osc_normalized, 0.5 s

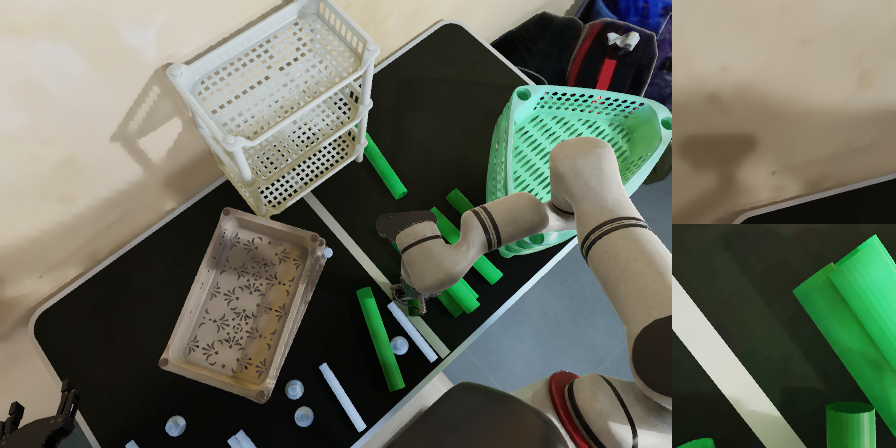R 208 -212 28, -8 -10 -99, -57 -81 12, 37. L 423 335 249, 79 -21 -58, -27 -96 -2, 63. Camera 190 5 908, 25 -21 -95, -64 -77 0

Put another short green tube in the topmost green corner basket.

[-0.003, -0.003, -0.056, 0.000, 0.000, 0.000, 1.00, 0.000, 0.000, 0.000, 0.000, 0.000, 0.000, -1.00]
